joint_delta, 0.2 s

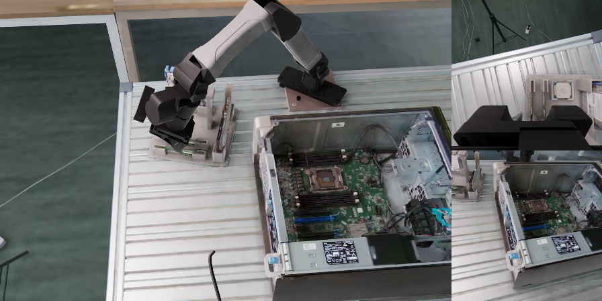R joints -23 124 101 -51 17 43, 411 -195 70, 13 -38 -92, -93 -36 1, 23. Camera 1035 308 1119, -51 -30 -80, -50 86 0

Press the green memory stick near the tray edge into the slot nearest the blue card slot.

R496497493506498494499
